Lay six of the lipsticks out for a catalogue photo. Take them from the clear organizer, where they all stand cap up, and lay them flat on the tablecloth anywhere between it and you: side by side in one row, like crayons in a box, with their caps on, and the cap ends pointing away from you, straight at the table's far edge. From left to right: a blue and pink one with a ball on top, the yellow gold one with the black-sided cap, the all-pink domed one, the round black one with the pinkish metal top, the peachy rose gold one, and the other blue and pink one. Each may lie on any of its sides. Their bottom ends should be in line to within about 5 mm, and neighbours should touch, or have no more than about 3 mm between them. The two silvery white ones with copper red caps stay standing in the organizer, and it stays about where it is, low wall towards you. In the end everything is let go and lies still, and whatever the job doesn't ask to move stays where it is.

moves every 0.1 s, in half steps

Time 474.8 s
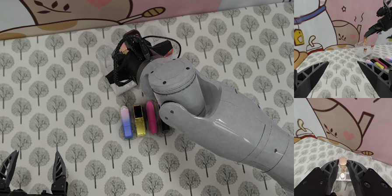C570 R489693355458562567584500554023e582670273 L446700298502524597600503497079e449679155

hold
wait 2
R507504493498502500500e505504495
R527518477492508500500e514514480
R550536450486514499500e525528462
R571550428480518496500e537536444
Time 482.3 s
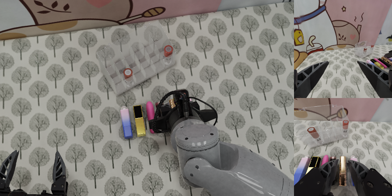C570 R520723333490575566599500516028e594680251 L446700298502524597600503497079e449679155

R499476504
R499490504
hold
hold
R498496502502500502500e501502496
R491490502502498509500e500508488
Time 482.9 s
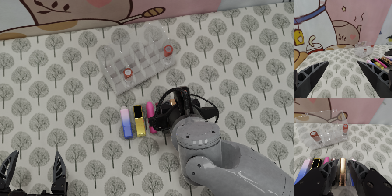C570 R519720333488574567599501516028e594681251 L446700298502524597600503497079e449679155

R485482503506496513500e501514474
R485474503511496518500e500520459
R487468504512494523500e502524445
R500466502514494523500e502524435
R516462501517496519500e504522425
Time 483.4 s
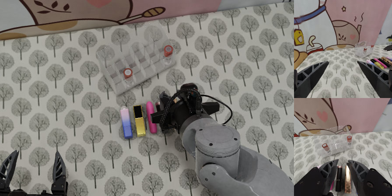C570 R517711335472561574596515523028e595685239 L446700298502524597600503497079e449679155

R533466496517496515500e503520417
R549468491516496511500e505514409
R566476486515498505500e505508407
R577482480514500499500e506500405
R585492471510500492500e505494407
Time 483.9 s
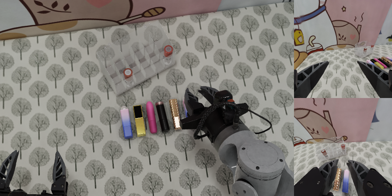C570 R531702333466547581594515530028e596687217 L446700298502524597600503497079e449679155

R586498465507498487500e504488413
R582502463503498484500e505482421
R574508461501500484500e505480432
R562508465501500486500e503480442
R546510472498498487500e502484458
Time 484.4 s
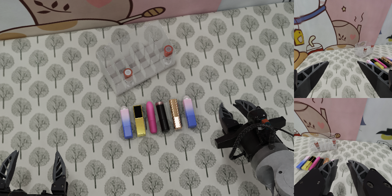C570 R549702325471549582595502533028e597683201 L446700298502524597600503497079e449679155

R530506483498500491500e501490476
R514502492e500496490
hold
hold
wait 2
L501500504500498498500e499504504
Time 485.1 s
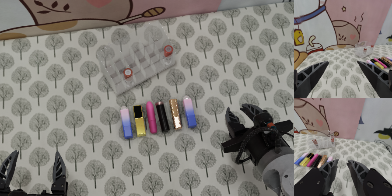C570 R551703323472550582595500532028e597682198 L446700298502524597600502497079e449679156

L506500520502496490500e495514517
L519500538502494480500e487530536
L530502555501492476500e479542555
L547506566497494471500e475548570
L564514573491496470500e470550586
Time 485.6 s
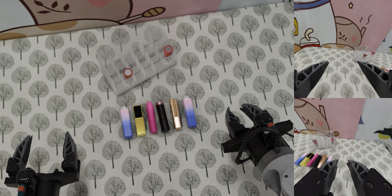C570 R551703323472550582595500532028e597682198 L453702309500526596598481505079e445687167

L576522571486500475500e467546600
L587528565481504482500e464540605
L591536556476508489500e463530611
L590538543474510499500e462520613
L574540530474512509500e464508607
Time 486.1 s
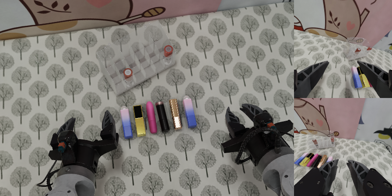C570 R551703323472550582595500532028e597682198 L473713322506547588596472508079e436695193

L557538521475512516500e467500598
L536534513478510520500e469492588
L523528508482510521500e474488572
L509520506486508518500e482490554
L503510505494504511500e488492532
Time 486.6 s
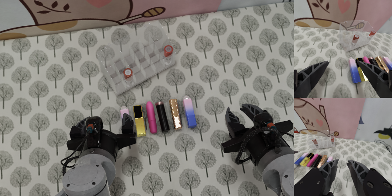C570 R551703323472550582595500532028e597682198 L480721324504563578599487505079e430694211

L499504504e495496513
L500502500
hold
hold
hold
L502510502500500500460
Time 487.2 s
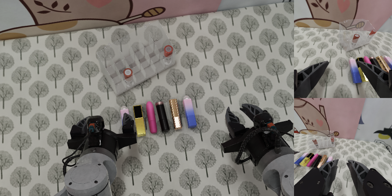C570 R551703323472550582595500532028e597682198 L480722324504563578599489505072e430693212

L506520503500500500460
L508524501498500500460
L510520502500500500460
L512520502500500500467
L514524501500500500484
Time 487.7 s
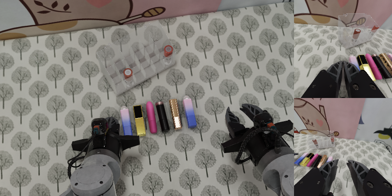C570 R551703323472550582595500532028e597682198 L482727325503563577599489505000e431694213

L514524503
L516526503
L518518503
L518512503
L529504506
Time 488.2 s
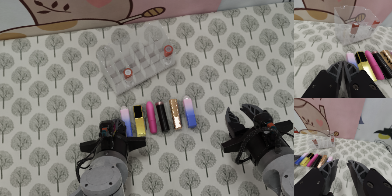C570 R551703323472550582595500532028e597682198 L486732325503563577599489505000e434695214

L541500508
L549498509
L547498509
L548498507
L547498509
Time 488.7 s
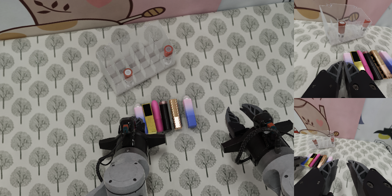C570 R551703323472550582595500532028e597682198 L497732327503563577599489505000e442696218

L533500506
L518498503
L506498501
L504498503
L500494502
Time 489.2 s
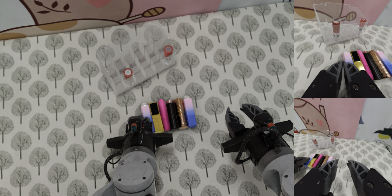C570 R551703323472550582595500532028e597682198 L500732327503563577599489505000e444697219

L496490501
L492472500
L488458500
L492442500500500498540
L496436501500500500540
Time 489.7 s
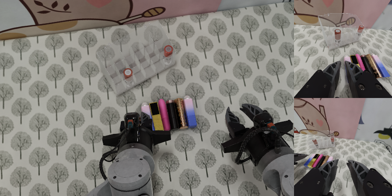C570 R551703323472550582595500532028e597682198 L498723327503564577599490505020e444697219

L499456504502500500540
L503482505502500498540
L502498502500500498536
L500498502500500498521
L500498502500500500507
